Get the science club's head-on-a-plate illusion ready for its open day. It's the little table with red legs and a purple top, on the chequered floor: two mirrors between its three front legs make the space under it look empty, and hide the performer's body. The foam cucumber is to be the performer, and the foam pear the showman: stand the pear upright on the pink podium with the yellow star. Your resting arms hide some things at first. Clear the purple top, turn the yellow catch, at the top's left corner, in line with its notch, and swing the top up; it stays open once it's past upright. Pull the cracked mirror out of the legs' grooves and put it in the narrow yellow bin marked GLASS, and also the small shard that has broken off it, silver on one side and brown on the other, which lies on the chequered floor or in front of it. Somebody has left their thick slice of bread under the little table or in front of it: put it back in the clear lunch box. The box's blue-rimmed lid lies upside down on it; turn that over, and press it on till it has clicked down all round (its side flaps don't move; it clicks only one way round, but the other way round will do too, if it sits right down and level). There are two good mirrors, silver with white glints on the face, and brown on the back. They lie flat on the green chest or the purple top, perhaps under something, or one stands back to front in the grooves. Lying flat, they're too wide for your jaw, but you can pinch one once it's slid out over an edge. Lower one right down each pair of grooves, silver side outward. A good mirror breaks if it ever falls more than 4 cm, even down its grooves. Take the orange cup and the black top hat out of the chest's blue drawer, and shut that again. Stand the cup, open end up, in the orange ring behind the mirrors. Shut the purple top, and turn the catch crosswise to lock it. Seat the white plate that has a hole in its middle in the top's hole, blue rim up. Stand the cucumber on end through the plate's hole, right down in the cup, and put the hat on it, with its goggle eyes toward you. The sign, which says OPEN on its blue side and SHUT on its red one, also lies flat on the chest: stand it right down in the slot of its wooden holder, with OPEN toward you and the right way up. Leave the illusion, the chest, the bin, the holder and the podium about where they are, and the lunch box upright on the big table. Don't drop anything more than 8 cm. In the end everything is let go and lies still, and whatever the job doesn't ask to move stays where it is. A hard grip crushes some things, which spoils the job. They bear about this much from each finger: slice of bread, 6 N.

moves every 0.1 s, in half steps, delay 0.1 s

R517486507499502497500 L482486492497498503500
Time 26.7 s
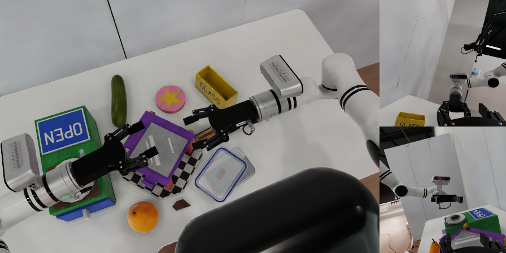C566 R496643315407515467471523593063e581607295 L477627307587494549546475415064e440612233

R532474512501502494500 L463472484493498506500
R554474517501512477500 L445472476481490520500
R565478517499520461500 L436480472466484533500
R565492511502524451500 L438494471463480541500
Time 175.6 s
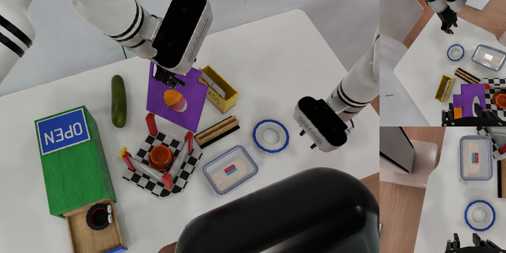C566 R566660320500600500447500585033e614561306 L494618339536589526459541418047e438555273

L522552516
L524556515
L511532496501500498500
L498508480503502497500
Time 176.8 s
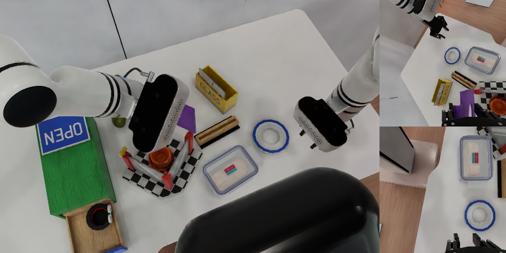C566 R566660320500600500447500585033e614561306 L490625322544581539462556427047e416566253

L461530444511496494500
L463534445511496494500
L466540448511498494500
L467546449511498494500
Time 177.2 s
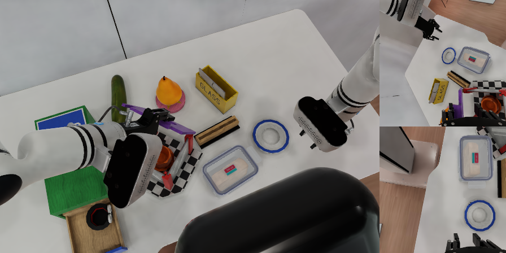C566 R566660320500600500447500585033e614561306 L484630311547575547465565432047e408573235

L472550453511498494500
L473554456509498493500
L477558462510496491500
L479562467510496491500
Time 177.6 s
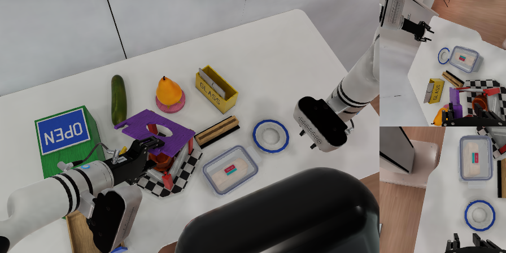C566 R566660320500600500447500585033e614561306 L479640302551568553467572439047e407580216

L485560474509496493500
L488556482508496492500
L494546489508498492500
L494540493505496493500
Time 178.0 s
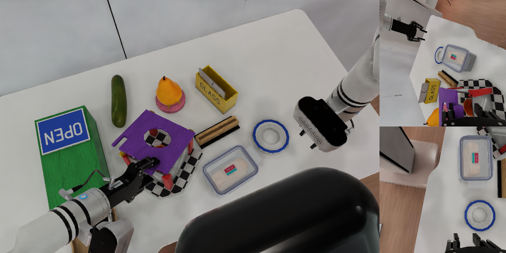C566 R566660320500600500447500585033e614561306 L476652297553561558469578446047e410585205

L497530497503496493500
L500526496502498494500
L499524497502498494500
L502524496
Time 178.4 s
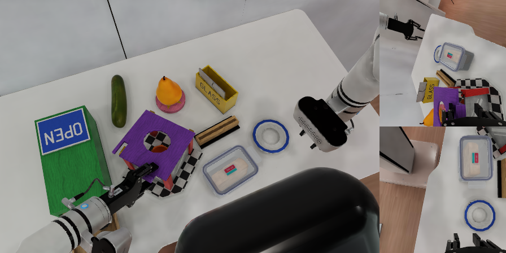C566 R566660320500600500447500585033e614561306 L475658297554558561472581449047e413590201

L502514496
L501504498e510512491
Le508508492
hold
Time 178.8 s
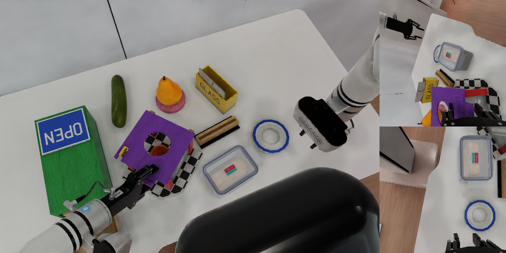C566 R566660320500600500447500585033e614561306 L475660297555557562474582449047e416593199

hold
hold
hold
hold
R491514507500498500510 L488488486
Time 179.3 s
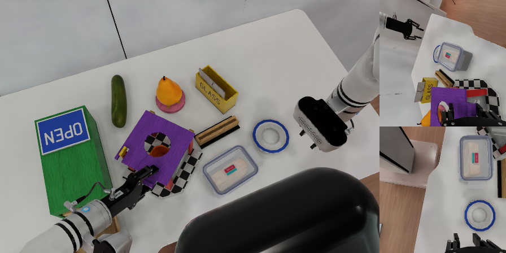C566 R566660320500600500447500585033e614562306 L475660296555557562474582448047e416593198

R481528514500494500510 L476476475
R467546521500490500507 L470474463500514511491
R458558526499488502500 L470474459498526521491
R461552520499490502500 L476480466497538532484
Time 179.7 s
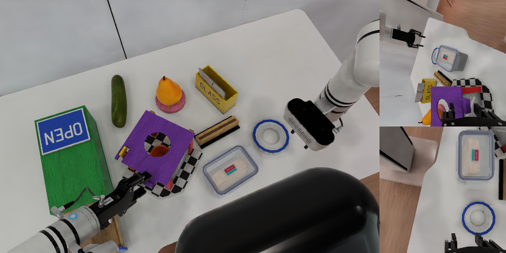C566 R563667323501600500443501582043e610566308 L471656291556559558467580450042e414588196

R468540514499494502500 L482488475496544535488
R480520507 L486490483497548538489
R491506501 L486490487497548538495
L486490503497548538500
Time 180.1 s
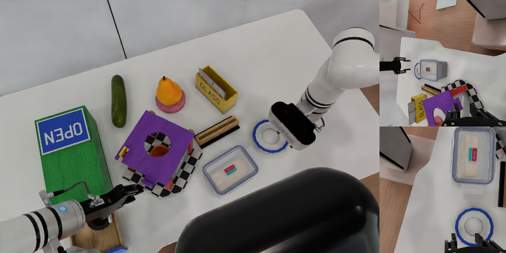C566 R558673326500600499440500580043e605572311 L468654286555574539436567462026e406576207

L485490515499548539500
L484488526499548539500
L486488529497548538500
L488488538498548536500
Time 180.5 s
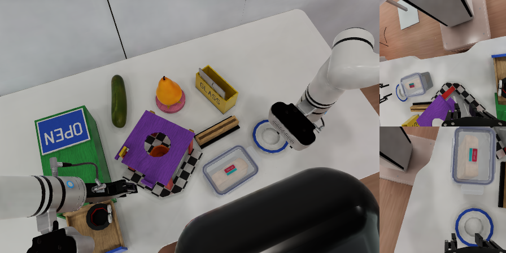C566 R558673326500600499440500580043e605572311 L464653288542588520412545486025e404568227

L488488543498548536500
L489488556498548536500
L491488568498548536500
L493488571497546533500
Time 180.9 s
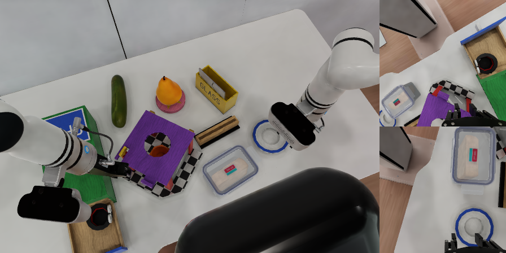C566 R558673326500600499440500580043e605572311 L460651297522597506404521516025e412562249

L497488568497546533500
L499490554497536527500
L502492540498526519500
L500498520498512510500
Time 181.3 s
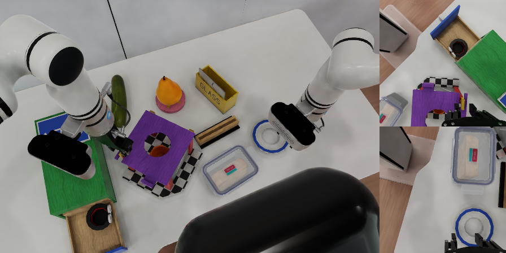C566 R558673326500600499440500580043e605572311 L458649309503600501409502542025e426559265

L502498505
hold
hold
hold
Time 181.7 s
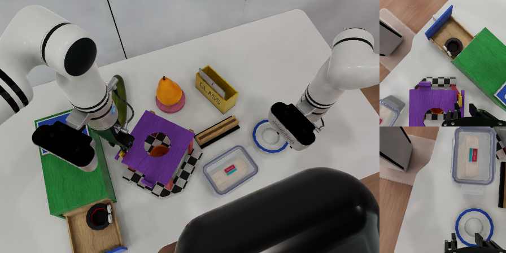C566 R558673326500600499440500580043e605572311 L458649311500600500411500545025e430559268

L500518500
L500536500501502498500
L503546499
L501544498
L502536501
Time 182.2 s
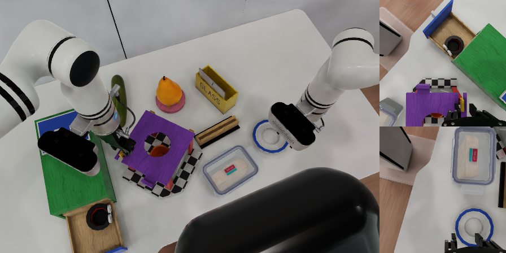C566 R558673326500600499440500580043e605572311 L458655311500600500411500545025e430562267

L502530501
L502516501500502500475
L501506498500502500475
L499502502502500501486
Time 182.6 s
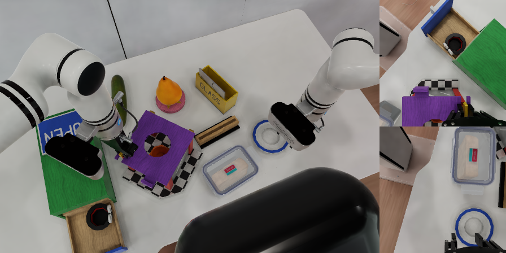C566 R558673326500600499440500580043e605572311 L458660311500600500411500546010e431565268

L502500501500500500495
L502500501500500500495
L502502501500500500495
hold
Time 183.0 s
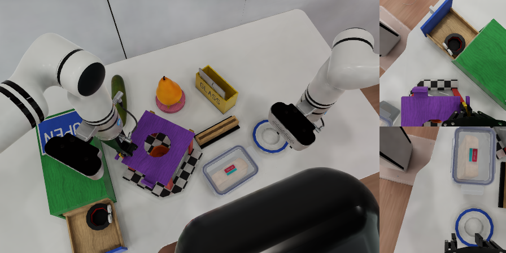C566 R558673326500600499440500580043e605572311 L458660311500600500411500546006e430565268

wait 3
L502500501501492498495
L502500501501482498495
L502500501500462500495
L501502503500446500494
L501502503500430500493
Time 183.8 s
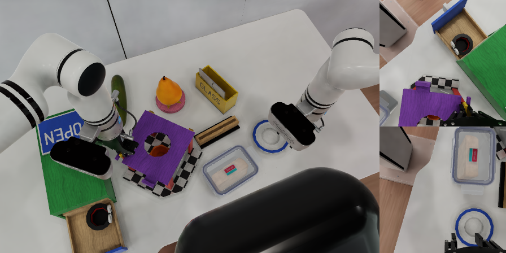C566 R558673326500600499440500580043e605572311 L458660310500600500404500527009e430565268

L501502503501418498491
L499502502503412499489
L499504502502408501487
L497504501500412500486e500522496
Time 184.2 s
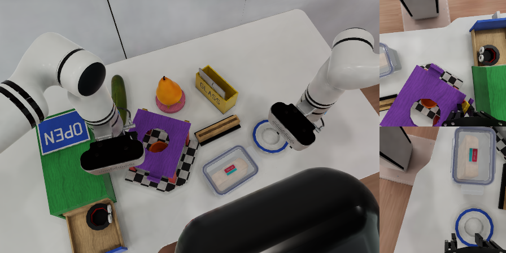C566 R558673326500600499440500580043e605572311 L458660311500600500406500466016e430565267

L500504500500416500484e500524496
L498504499500428500483
L502504496499440497483
L503504497499458497483
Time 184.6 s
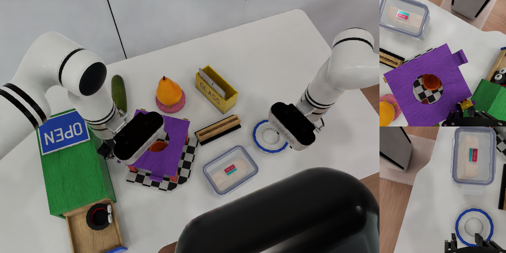C566 R558673326500600499440500580043e605572311 L457660311499600501440500420017e431568267

L504504495499474497485
L500500500500500500500
L500500500500500500500
hold
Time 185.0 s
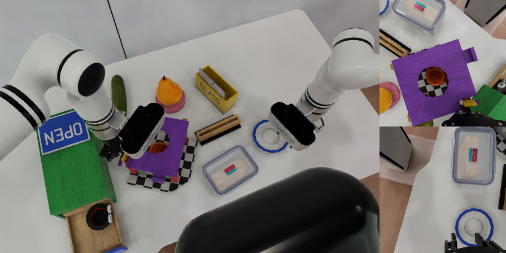C566 R558673326500600499440500580043e605572311 L457660311499600501451500413000e430568267

hold
hold
L502500496498498499522
L504500495498496499522
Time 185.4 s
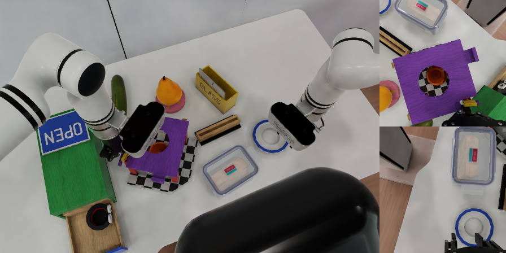C566 R558673326500600499440500580043e605572311 L457660311499600500453500412001e430568267

L503500497498496499518
hold
hold
hold
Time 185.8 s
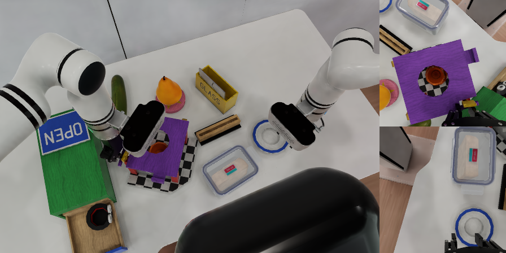C566 R558673326500600499440500580043e605572311 L457660311499600500455499411021e431568267

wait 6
L499482502
L497466501
L499460508503516499515
L500466511502532501515
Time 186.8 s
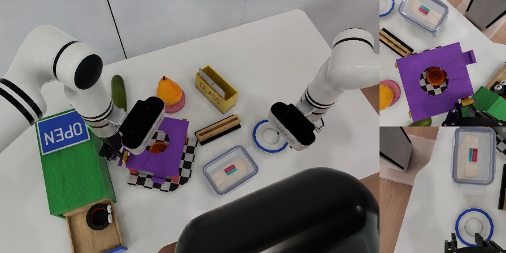C566 R558673326500600499440500580043e605572311 L458656311501600499452500412024e430567267

L500480515501546503529
L504492517502554501521
L506500516500556500514
L507500518500556500500
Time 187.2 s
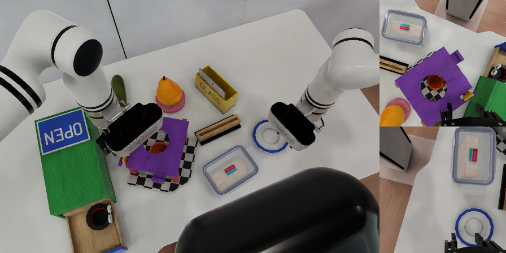C566 R558673326500600499440500580043e605572311 L460653313501600500424500435054e432564269

L509500519502556501500
L508500517501554503500
L508500517499554502500
L508500517500556500500e524510510
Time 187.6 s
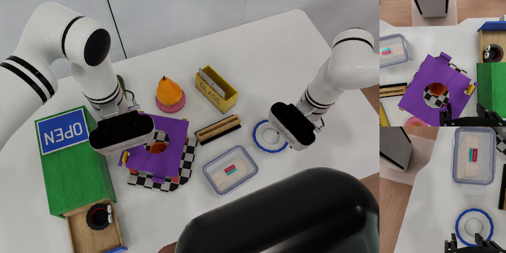C566 R558673326500600499440500580043e605572311 L462652317501600500404501472055e436564271

L506500516500554500500e520512509
L505502513501552503500
L504500511501538503500
L502500510499526502500
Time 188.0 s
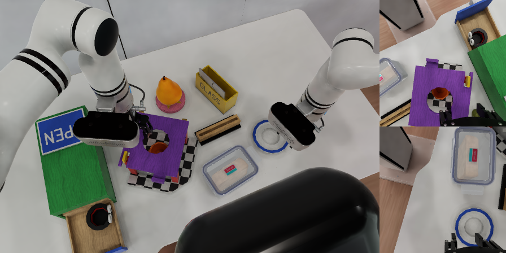C566 R558673326500600499440500580043e605572311 L464652320501600500401501511055e440565273

L497500507499512502500
L497500503
L494500499
L494500499
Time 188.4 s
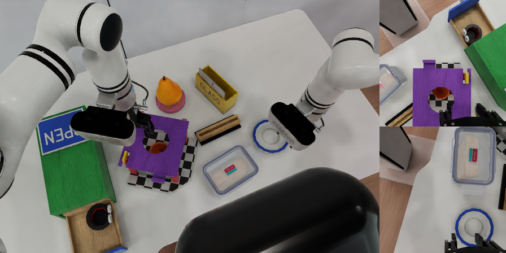C566 R558673326500600499440500580043e605572311 L465652321501600499402501519055e443565274

L494502499
L494502499
L494500499
L494500499
L493500501
L491502501
L491502501
L494500499
L494500499
L494500499
L491502501
L491502501
L491500501
L494500499
L494502499
L493502501
L491500501
L491500501
L493500501
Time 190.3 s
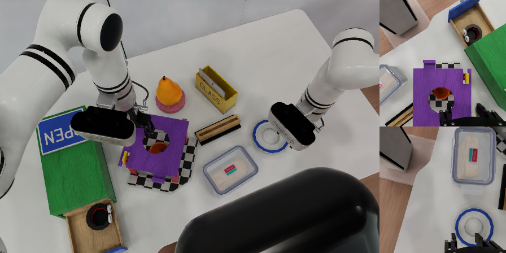C566 R558673326500600499440500580043e605572311 L465652321501600499402501519055e443565274

L494500499
L494500499
L489518500
L485534500503500503500
L485544500
L489542500
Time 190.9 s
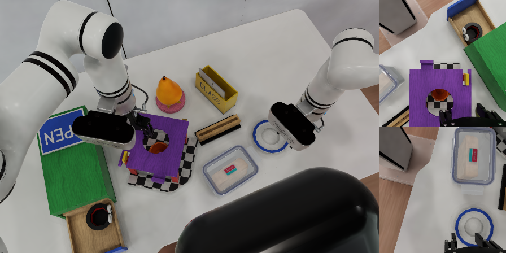C566 R558673326500600499440500580043e605572311 L464656321500600500402500519055e442567273

L491534501
L494528499
L494516499501498503473
L494506499501498503473
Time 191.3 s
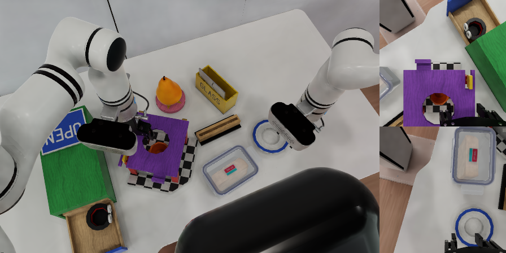C566 R558673326500600499440500580043e605572311 L464662321500600500402500519052e443570273

L493500501500500500482
L493500501500500500490
L493500501501500503490
L493500501501500503490
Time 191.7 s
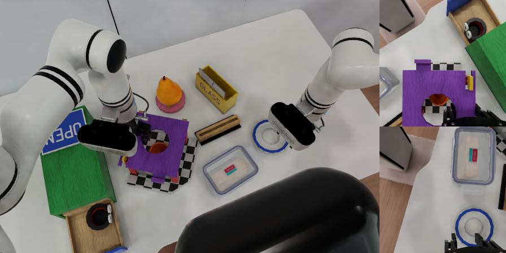C566 R558673326500600499440500580043e605572311 L464663321500600500402500519040e443571273

L495500502
L495500502
L493500501
L493500501
L495500502
L495500502
L493500501
L493500501
L493502501
L495500502
L495500502
L493500501
L493500501
L495500502
L495500502
L493500501
L493500501
L495500502
L495500502
L493500501
L493500501
L495500502
L495500502
L493500501
L493500501
L493502501
L493500501500504500490
L493500501500510500490
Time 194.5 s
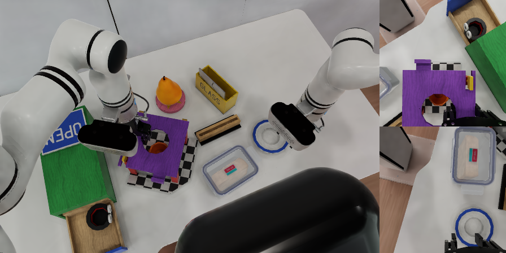C566 R558673326500600499440500580043e605572311 L464663321500600500402500520040e443571273

L493500501499512502490
L496500500501516503490
L497500501501518503490
L496502500499520502490
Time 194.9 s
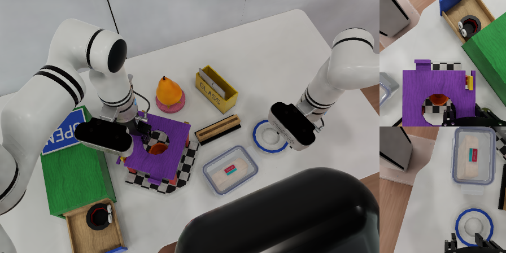C566 R558673326500600499440500580043e605572311 L464663321500600501404500529040e443571273

L496502500499520502490
L499500502499518502490
L500500500499516502490
L500500500501510503490
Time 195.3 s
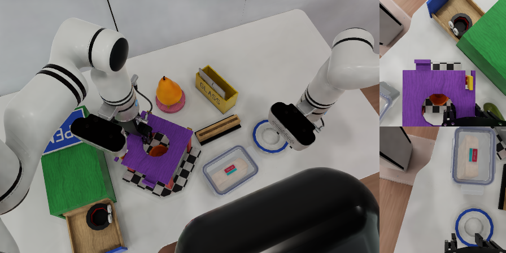C566 R558673326500600499440500580043e605572311 L465663322501600501409500542040e444571273

L497502501501506503490
L496502500
L494502499
L494500498
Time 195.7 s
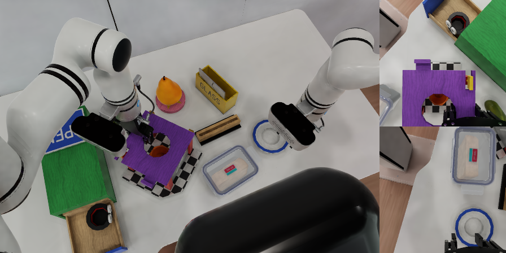C566 R558673326500600499440500580043e605572311 L465663322500600501411500545040e445571274

L494500498
L494500499
L494502499
L494502498
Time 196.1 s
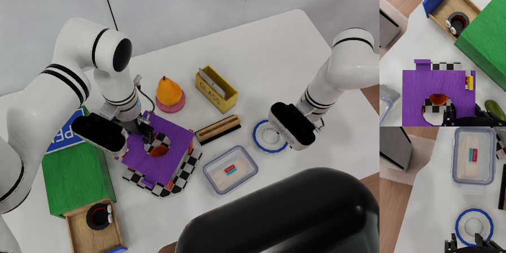C566 R558673326500600499440500580043e605572311 L466663322500600501411500545040e445571274

L494500498
L494500499
L492502499
L493502497
L494500498499502502514
L494500499499502502513
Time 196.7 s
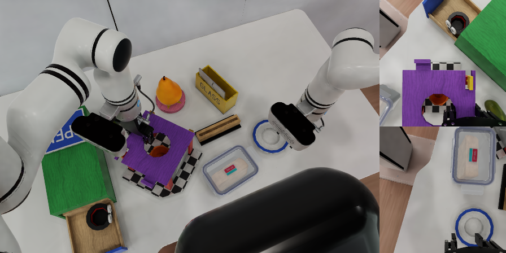C566 R558673326500600499440500580043e605572311 L466663322500600501411500546041e445571274

L494500499499500502510
L494500499
L494480499
L494460499
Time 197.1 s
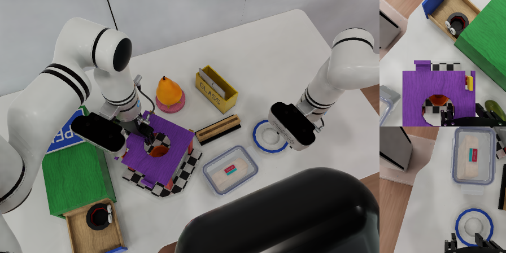C566 R558673326500600499440500580043e605572311 L466662321500600500411500546051e444570273

L481452489502498501490
L472456475502498501490
L452478453499496502477
L446496444499494502483
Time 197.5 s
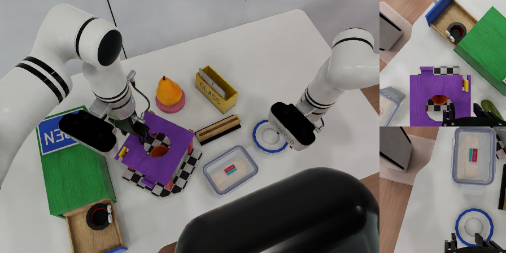C566 R558673326500600499440500580043e605572311 L464654318501600501411500546040e438566271

L455520457499496502489
L470534478
L487534494
L492530499
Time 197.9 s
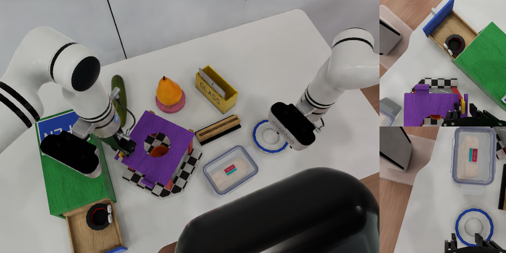C566 R558673326500600499440500580043e605572311 L458658310501600500410500544026e429568266

L494516499501498503474
L494506499501498503474
L496502500499500502484
L493502501499500502495
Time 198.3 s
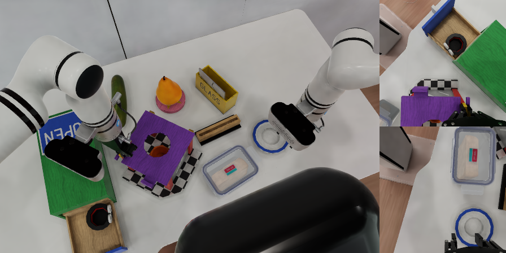C566 R558673326500600499440500580043e605572311 L458660310500600500410500544006e430570266

L493502501502500501495e499510497
L495502502502500501495e497510497
L493502501
L493502501
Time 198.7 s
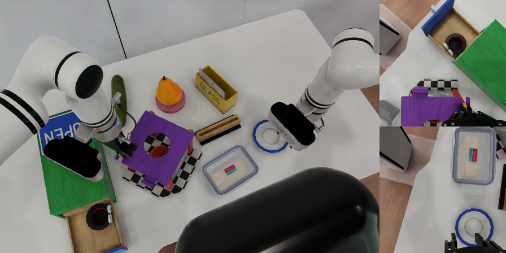C566 R558673326500600499440500580043e605572311 L458660310500600501410500544006e430571266

L493502501
L493502501
L493502501
L495502502
L495502502
L495502502
L495502502499510502495
L495502502499522502495
L500500500500500500495
L500500500500500500495
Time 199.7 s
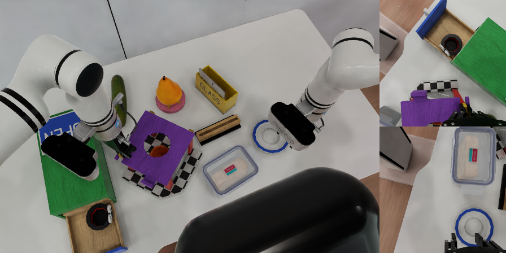C566 R558673326500600499440500580043e605572311 L458660310500600500414500550006e430571266

L500500500500508500495
hold
hold
hold
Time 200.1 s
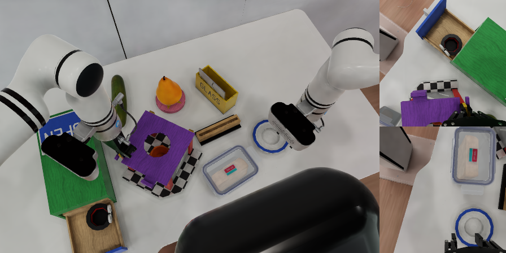C566 R558673326500600499440500580043e605572311 L458660310500600500414500552006e430570266

L498500499500510500495
L498500499500522500495
L497500501500546500495
L497500501500564500495
L499500502500580500495
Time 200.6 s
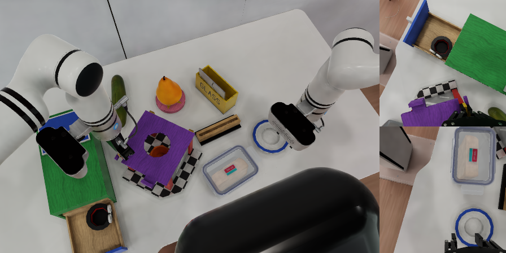C566 R558673326500600499440500580043e605572311 L458660310501600500431500572006e430570266

L499500502500592500495
L499500502500594500495
L499500502500594500495
L499500502502584501495e501508498
